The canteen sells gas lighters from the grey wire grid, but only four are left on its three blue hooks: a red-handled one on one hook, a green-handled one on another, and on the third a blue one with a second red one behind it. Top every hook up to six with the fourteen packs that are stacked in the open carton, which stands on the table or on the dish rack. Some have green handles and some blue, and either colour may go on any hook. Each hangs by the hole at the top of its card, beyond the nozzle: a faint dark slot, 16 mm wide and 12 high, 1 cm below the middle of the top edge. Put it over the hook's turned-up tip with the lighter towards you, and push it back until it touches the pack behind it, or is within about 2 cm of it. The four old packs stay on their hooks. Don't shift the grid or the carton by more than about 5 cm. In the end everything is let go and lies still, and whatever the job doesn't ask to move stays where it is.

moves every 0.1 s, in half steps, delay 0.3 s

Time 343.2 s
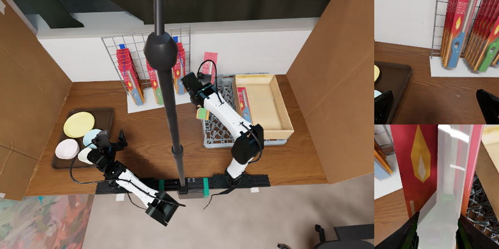C560 R524677396524567570597492475036 L411695352490514599599488512091

R466496486540482493490
R472504484537480490490
R473504490533480491490
R474506492531478492490
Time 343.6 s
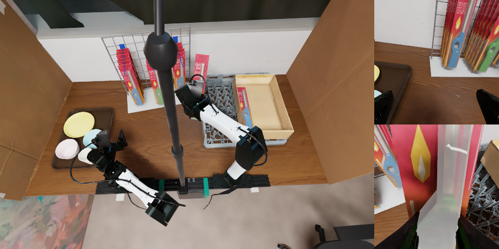C560 R515680396517552584598499481036 L411695352490514599599488512091

R472520497526476489490
R471538501523476486490
R477542512520476485490
R482546521520476483490
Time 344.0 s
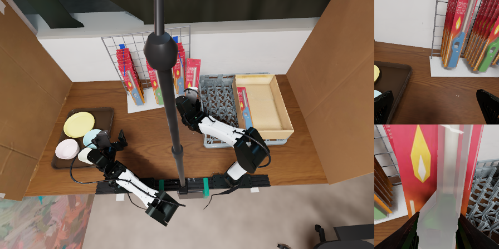C560 R507684398505534594600504493036 L411695352490514599599488512091

R479542526521472487490
R473536528523470488490
R478528516513476487490
R477526514511476488490
